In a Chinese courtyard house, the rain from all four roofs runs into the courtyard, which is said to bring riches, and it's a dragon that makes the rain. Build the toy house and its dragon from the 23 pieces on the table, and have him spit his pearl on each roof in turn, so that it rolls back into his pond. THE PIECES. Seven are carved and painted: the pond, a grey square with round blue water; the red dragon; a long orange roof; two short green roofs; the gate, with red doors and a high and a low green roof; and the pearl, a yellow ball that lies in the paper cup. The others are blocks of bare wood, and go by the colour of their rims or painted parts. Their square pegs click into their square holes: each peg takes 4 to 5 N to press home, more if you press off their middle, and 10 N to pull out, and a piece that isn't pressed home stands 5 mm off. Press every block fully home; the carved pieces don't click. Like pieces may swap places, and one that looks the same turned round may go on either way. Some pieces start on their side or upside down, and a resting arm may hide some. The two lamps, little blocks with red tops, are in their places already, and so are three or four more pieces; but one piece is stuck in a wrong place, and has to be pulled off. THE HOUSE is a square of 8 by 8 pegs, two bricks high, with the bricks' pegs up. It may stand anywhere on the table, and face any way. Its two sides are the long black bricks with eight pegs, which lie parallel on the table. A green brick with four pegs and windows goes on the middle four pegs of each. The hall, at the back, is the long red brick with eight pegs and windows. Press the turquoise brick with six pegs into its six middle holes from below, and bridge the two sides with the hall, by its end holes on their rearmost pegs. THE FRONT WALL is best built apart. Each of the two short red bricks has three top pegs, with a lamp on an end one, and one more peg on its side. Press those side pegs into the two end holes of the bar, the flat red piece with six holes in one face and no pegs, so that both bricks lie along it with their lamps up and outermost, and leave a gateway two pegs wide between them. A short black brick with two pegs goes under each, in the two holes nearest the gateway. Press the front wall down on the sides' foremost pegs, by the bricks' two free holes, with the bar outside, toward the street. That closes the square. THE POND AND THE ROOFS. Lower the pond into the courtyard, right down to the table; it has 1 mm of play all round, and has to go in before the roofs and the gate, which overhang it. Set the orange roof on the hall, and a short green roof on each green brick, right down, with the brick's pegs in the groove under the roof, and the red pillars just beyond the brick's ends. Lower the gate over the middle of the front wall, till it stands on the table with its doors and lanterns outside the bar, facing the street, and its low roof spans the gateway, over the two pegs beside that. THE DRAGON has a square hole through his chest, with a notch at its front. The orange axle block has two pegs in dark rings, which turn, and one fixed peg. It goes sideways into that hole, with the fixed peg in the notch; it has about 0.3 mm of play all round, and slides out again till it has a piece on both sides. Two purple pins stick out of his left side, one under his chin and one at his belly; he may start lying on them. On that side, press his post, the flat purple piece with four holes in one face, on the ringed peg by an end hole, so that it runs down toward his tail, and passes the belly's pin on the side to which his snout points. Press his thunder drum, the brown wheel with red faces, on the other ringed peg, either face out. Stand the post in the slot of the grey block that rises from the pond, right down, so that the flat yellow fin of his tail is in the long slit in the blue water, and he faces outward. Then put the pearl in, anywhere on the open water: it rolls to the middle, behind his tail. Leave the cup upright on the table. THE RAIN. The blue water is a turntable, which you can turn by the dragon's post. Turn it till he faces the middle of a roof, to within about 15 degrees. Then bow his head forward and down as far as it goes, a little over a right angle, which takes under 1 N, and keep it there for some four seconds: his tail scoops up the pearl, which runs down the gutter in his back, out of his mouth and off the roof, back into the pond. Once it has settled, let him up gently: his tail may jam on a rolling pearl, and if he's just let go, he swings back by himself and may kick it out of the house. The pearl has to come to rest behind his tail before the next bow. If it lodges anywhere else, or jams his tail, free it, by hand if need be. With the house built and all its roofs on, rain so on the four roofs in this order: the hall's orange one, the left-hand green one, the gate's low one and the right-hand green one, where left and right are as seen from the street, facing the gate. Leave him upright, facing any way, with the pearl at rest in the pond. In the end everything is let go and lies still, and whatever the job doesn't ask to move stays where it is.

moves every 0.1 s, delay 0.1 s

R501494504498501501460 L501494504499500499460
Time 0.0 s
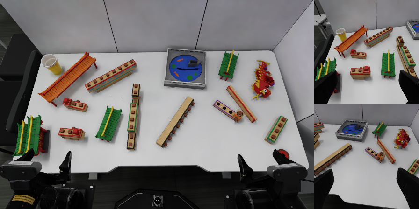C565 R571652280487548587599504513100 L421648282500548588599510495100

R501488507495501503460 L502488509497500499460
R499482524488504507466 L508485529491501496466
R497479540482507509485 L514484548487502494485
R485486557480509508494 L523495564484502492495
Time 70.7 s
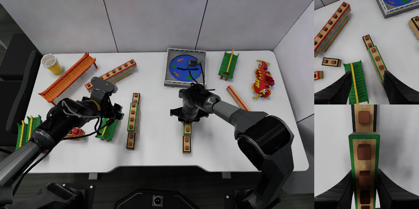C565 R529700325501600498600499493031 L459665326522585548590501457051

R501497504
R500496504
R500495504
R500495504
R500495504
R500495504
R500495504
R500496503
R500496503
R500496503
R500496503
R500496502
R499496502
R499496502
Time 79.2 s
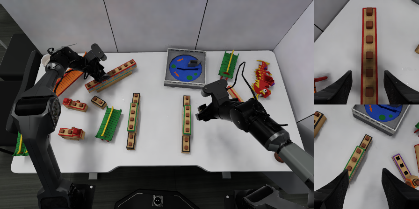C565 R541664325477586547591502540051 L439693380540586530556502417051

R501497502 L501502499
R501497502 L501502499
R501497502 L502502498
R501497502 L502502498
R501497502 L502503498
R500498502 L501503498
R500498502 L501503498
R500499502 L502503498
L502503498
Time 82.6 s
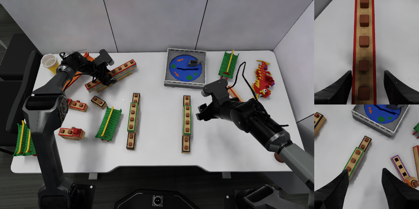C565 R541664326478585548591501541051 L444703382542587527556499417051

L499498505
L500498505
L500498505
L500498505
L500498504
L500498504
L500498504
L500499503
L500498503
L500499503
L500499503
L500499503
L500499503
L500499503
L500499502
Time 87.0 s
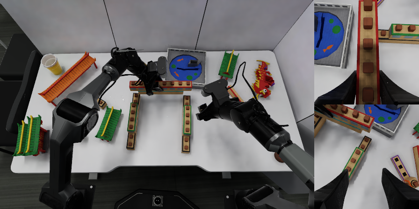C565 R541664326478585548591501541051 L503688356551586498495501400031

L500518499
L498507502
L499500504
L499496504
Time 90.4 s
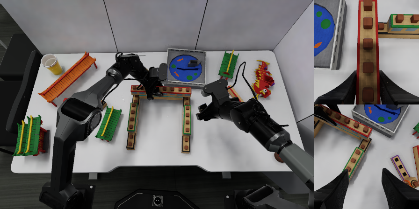C565 R541664326478585548591501541051 L502693356550586497494500400031

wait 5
L501501499
L502502498501500501490
L501504498
L500507499
L500506499
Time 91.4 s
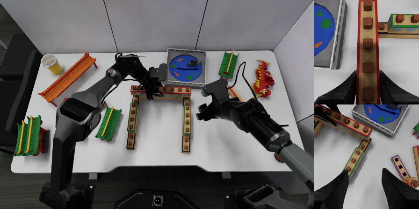C565 R541664326478585548591501541051 L502694356550586498495501400031

L501507499
L501508499
L501508499
L502509499
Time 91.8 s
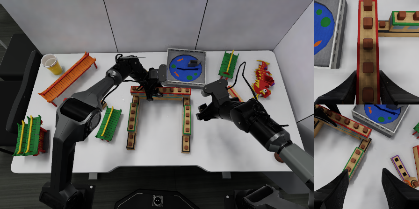C565 R541664326478585548591501541051 L501695356550587499495502400031

L502510499
L502510498
L501510498
L501509497
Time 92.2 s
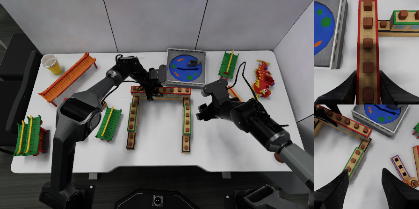C565 R541664326478585548591501541051 L502696357550586500495503400031

L501508497
L501508497
L501508497
L501508497
L501508497
L501508497
L501506498
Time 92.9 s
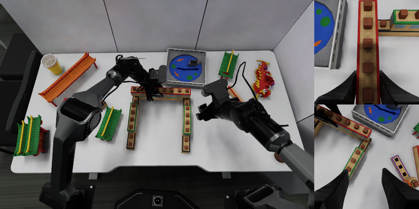C565 R541664326478585548591501541051 L502697356550586499495502400031

L501505498
L501505498
L501505498
L501505498
L501504498
L501504498
L501504498
L501503498
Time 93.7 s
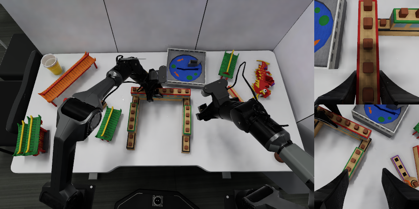C565 R541664326478585548591501541051 L501697356550587499495502400031

L501503498
L501503498
L501503498
L501503499
L501503499
L501502499
L501501499
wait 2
L503501499
L505501499499501500490
L505502499
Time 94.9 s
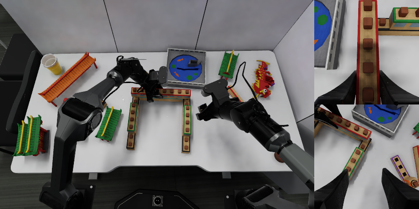C565 R541664326478585548591501541051 L502698356550587498495501400031

L505502499
L503503500
L503504501
L502504501
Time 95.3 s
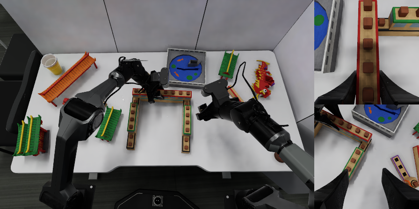C565 R541664326478585548591501541051 L503700355550587497494500400031

L502504501
L500506500500501501490
L499510498499501502490
L493524492496502505490
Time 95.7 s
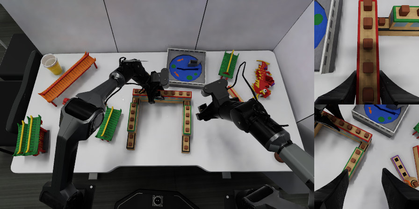C565 R541664326478585548591501541051 L503700356550587497494501400031

L488538486493503508490
L489536487493502507490
L489534487493502507490
L490534488493502507490
L489534488494502507490
L490534488494502506490
L490534488494502506490
L489534487493502507490
L489534487494502507490
L492510497498501503490
L496486507502499500490
L495489507
L495492508
L498496504
L499500501
L500503499499500500490
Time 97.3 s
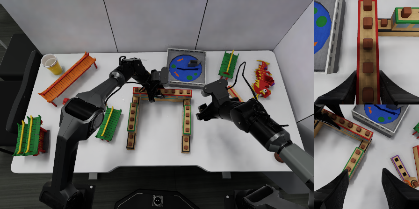C565 R541664326478585548591501541051 L503699357550587499494502400031

L500505499
L500505499
L500505498
L499507498498501501490
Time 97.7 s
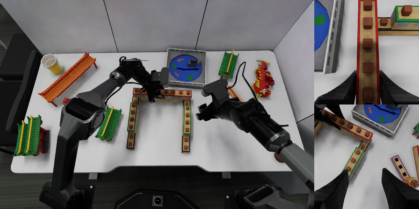C565 R541664326478585548591501541051 L503700356550587498494501400031

L498510497
L493524491495502504490
L487538485492503508490
L488536486492503507490
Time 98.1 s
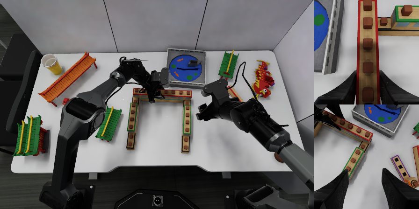C565 R541664326478585548591501541051 L503700356550587498493501400031

L488535487493502507490
L488534487493502507490
L489534487493502507490
L489534487493502507490
L489534487493502507490
L489534487493502507490
L489534487493502507490
L492510497498501503490
L495486506502499500490
L494489505
L494492503
L497495501500501500490
L499497499
L500499498
L502501498
L501501499
L500502498
L499506496498501501490
L498509495498501501490
L492524490495502504490
L487538484492503507490
L488536485492503507490
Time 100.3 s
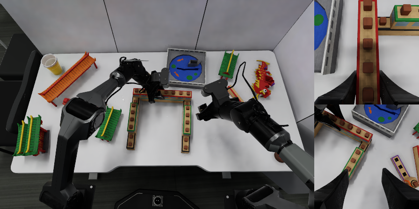C565 R541664326478585548591501541051 L503701356550587497493501400031

L488533486493502507490
L489531488494502506490
L489531488494502506490
L489531487494502506490
L488531487493502506490
L489531487493502506490
L489532487493502506490
L489531487494502506490
L493511496498501507490
L496491505502499508490
L494493504501499507490
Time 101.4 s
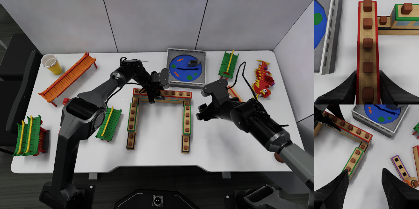C565 R541664326478585548591501541051 L503700356547588497492501400031

L491497503500498506490
L489501501499498503490
L487501501500498503490
L489503500499499501490
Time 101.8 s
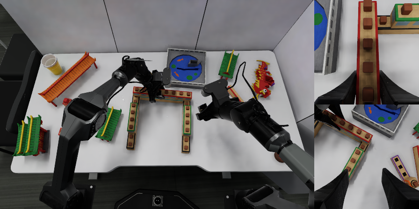C565 R541664326478585548591501541051 L503700356545589498493501400031

L491506499
L493509498499501499490
L494511497499501498490
L493514496498502499490
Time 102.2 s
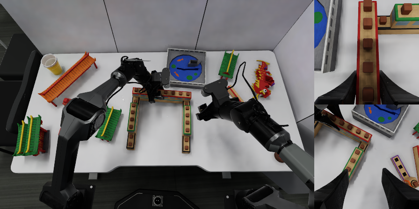C565 R541664326478585548591501541051 L503700356547588497493501400031

L492516494497502502490
L486528488495503506490
L481542482492503509490
L481541484492503509490
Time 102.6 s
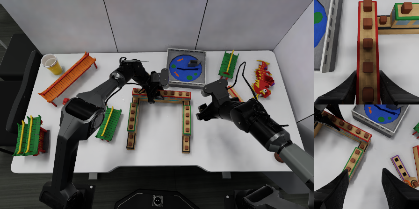C565 R541664326478585548591501541051 L503701356549587498493501400031

L482537484492503508490
L483536484492503508490
L483537484492503508490
L483537484492503508490
L483537484492503508490
L483537484492503508490
L483536484492503508490
L488513494497501507490
L493489504501499506490
L490491503501499506490
L486495503500499506490
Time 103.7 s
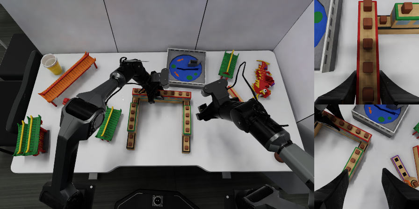C565 R541664326478585548591501541051 L502700356546589498493501400031

L486499502500500504490
L485499502500500503490
L487502501500501502490
L488504500499501501490
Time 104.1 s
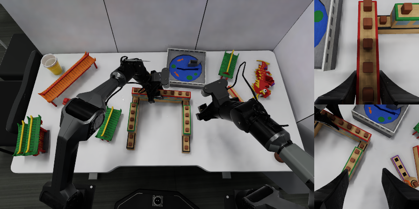C565 R541664326478585548591501541051 L502700356546589498494501400031

L490507499499502499490
L492510498499502498490
L491513496498502500490
L490515495498502502490
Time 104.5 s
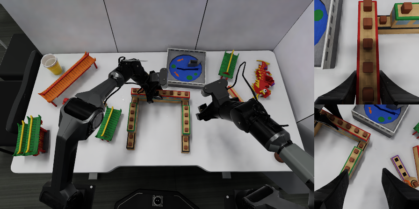C565 R541664326478585548591501541051 L501701356548587498494501400031

L485528488495503506490
L480541482492504509490
L480539483492504509490
L481537483492503508490
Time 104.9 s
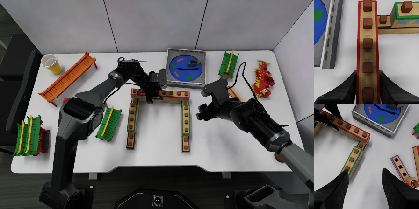C565 R541664326478585548591501541051 L501701356549587498494501400031

L482536483492503508490
L482536484492503508490
L482536484492503508490
L482536483492503508490
L481536483492503508490
L481537483492503508490
L487513494496501507490
L492488504501500506490
L491492502500500506490
L490496502500500506490
L490499501500500504490
L491499501500500503490
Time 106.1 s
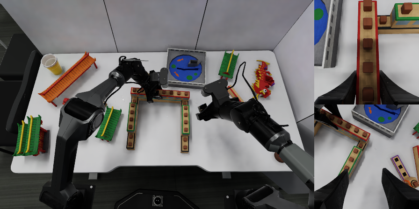C565 R541664326478585548591501541051 L501700356546589498494501400031

L492501500
L492504499500501501490
L494507498499501499490
L494510496499502498490
L493512495498502500490
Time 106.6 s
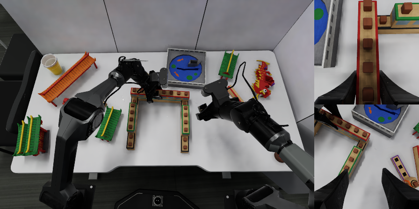C565 R541664326478585548591501541051 L501701356548588498494501400031

L492515494497502502490
L486527488494503506490
L481541482492504509490
L482539482492503508490
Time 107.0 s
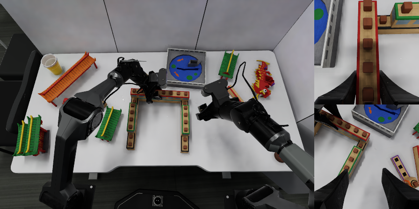C565 R541664326478585548591501541051 L501701356549587498494501400031

L483537483492503508490
L483536483492503508490
L483536483492503508490
L483536483492503508490
L483536483492503508490
L483536483492503508490
L483536483492503508490
L488513493496502507490
L493489503501500506490
L492491503500500506490
L490496502500499505490
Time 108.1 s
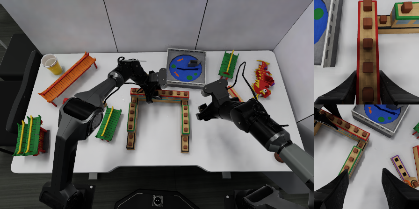C565 R541664326478585548591501541051 L500700356546589498494501400031

L490499501500500504490
L491500501
L491502500500500502490
L492504499499500501490
L493507498499501499490
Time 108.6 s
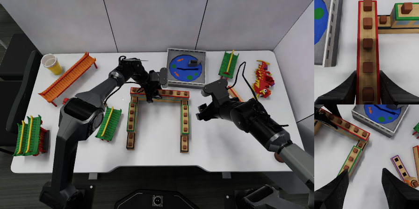C565 R541664326478585548591501541051 L500700356546589498494501400031

L494510496499501498490
L493513495498502499490
L492514493497502502490
L486527488494503506490
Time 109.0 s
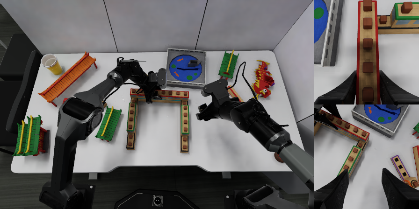C565 R541664326478585548591501541051 L500701356549587498494501400031

L481541482491503509490
L482539483492503508490
L483537483492503508490
L483536483492503508490
L483536483492503508490
L483536483492503508490
L483536483492503508490
L483536483492503508490
L483536483492503508490
L488513493496501507490
L493489503501499506490
L491492503500499506490
L489496503500499505490
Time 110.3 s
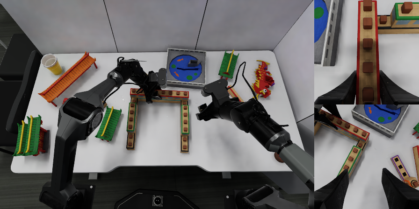C565 R541664326478585548591501541051 L500700356546589498494501400031

L490498502500500504490
L490499502500499503490
L491501501500500502490
L492503500500500501490
L493506499499500499490
L494509497499501498490
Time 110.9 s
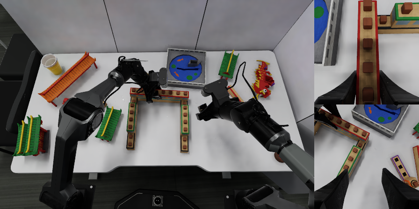C565 R541664326478585548591501541051 L500700356546589498495501400031

L492512496498502499490
L491514495498502501490
L486527489495503506490
L481540483492503509490
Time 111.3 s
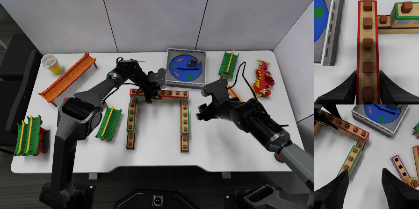C565 R541664326478585548591501541051 L500701356549587499495501400031

L482538483492503509490
L483536484492502508490
L483536484492502508490
L483536484492502508490
L483536484492502508490
L483536484492502508490
L483536484492502508490
L483536484492502508490
L491518492496501504490
L500499500500500500490
L499495499
L497490499
L496481499
L496472500
L496466500500500499490
L497463501501500498490
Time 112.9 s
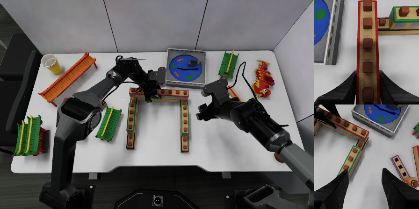C565 R541664326478585548591501541051 L500696356548587497494500400031

L497476502
L498488503500499498490
L497499503
L498504502
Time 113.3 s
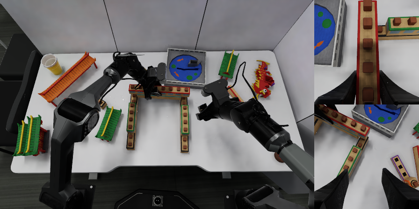C565 R541664326478585548591501541051 L500692356550587498494501400031

L498504501
L498504500
L498502501
L498501502
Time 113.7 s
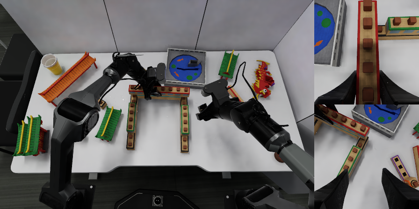C565 R541664326478585548591501541051 L500692356550586497494501400031

L498501502
L498501502
L498500502
L498500502
L498500502
L499500501
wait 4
L498502501
L498505501
L498507501
L499509500
L499508499
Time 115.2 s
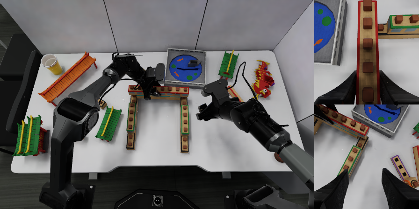C565 R541664326478585548591501541051 L499694356551586498494501400031

L499508499
L499509500
L500507500
L499507500
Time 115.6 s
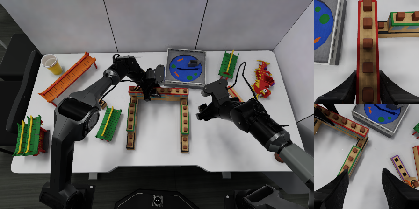C565 R541664326478585548591501541051 L499696356551586498494501400031

L499508499
L499506499
L499504500
L500502500
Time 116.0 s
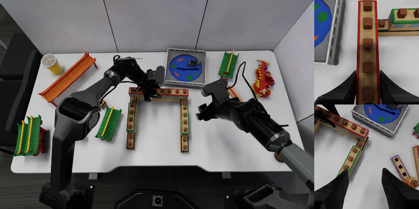C565 R541664326478585548591501541051 L499698356551586498494501400031

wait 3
L501500499
L503500499
L503502499
L502504500
L502505500
L502506499
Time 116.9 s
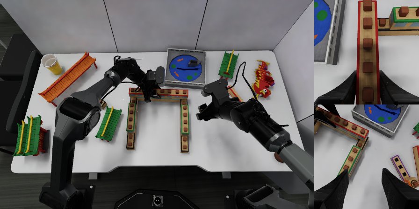C565 R541664326478585548591501541051 L499699356550586498495501400031

L501505499
L501505498
L500507496500501501490
L499509495499501502490
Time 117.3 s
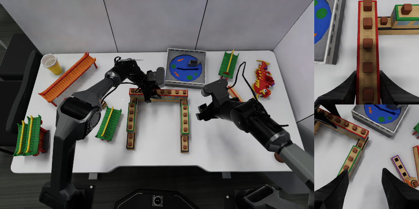C565 R541664326478585548591501541051 L499700357551586498495501400031

L494523489496503505490
L488537483493504508490
L489535484493503508490
L489533484493503507490
L490533484493503507490
L490533484493503507490
L490533484493503507490
L490533484493503507490
L490533485493503507490
L490533485493503507490
L493509494498501503490
L496485504502499500490
L496489502502500501490
L497491499501502501490
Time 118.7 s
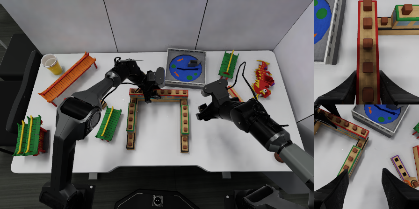C565 R541664326478585548591501541051 L499700357551586499495501400031

L500495498
L502498497
L503500496
L503502496500502500490
L503503496
L503503495
L502506494498502501490
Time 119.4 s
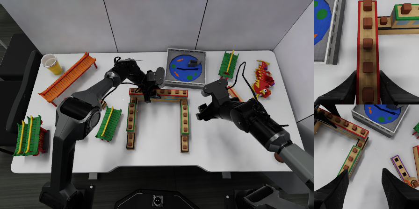C565 R541664326478585548591501541051 L499700357551586499494502400031

L500509493497502502490
L495523488495503505490
L490537482492503508490
L491535483493503507490
L491533484493503507490
L491533484493503507490
L491533484493503507490
L492532484493503507490
L492532484493503507490
L492532484493503507490
L491533484493503507490
L494509494498501503490
L497485503502500500490
L498489502
L498492500
L501494498
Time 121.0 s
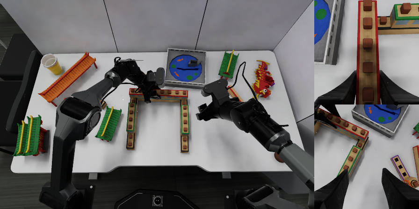C565 R541664326478585548591501541051 L499700356551586499494502400031

L502497498
L502499498500501500490
L504501496
L504501495
L504502495
L502505494498501501490
L500508494498502502490
L495522488495502505490
L490536482492503507490
L491535483492503507490
L491533483493503507490
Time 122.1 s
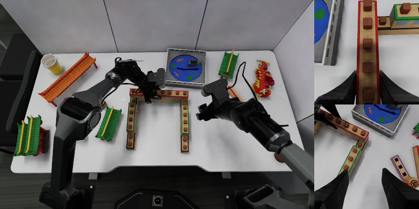C565 R541664326478585548591501541051 L499701356550586498494502400031

L492530484493503506490
L492530484493503506490
L491530484493503506490
L492530484493503506490
L492530484493503506490
L492530484493503506490
L495511493497501507490
L499491502501500508490
L499493502501500507490
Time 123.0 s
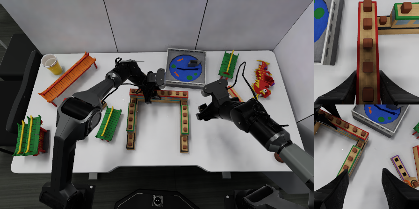C565 R541664326478585548591501541051 L500701356548587498494501400031

L497497501500499506490
L496501500500498503490
L495501501499498503490
L496504500499499502490
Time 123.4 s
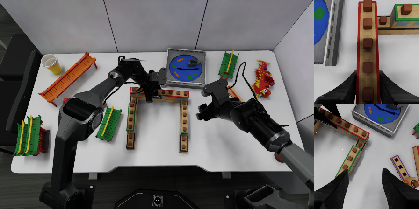C565 R541664326478585548591501541051 L500700356546589499494502400031

L497506499499499500490
L498508497499500499490
L499511496499500497490
L498514494498500499490
